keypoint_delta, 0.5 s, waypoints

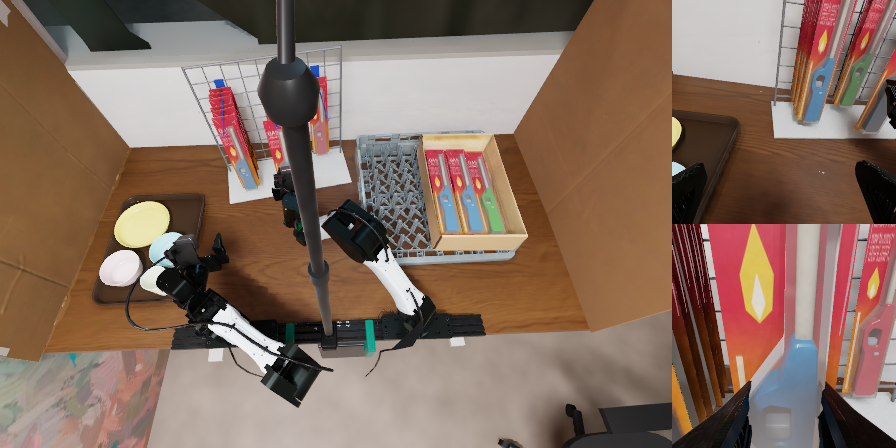R -169 801 655, -20 -11 97, 98 0 20, 36. L -372 776 393, -10 13 99, 99 -12 11, 91. Camera 976, -1 87 49, 100 1 0

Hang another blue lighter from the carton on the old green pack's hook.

R487501561534499507464500492 L500500500500500500500500500
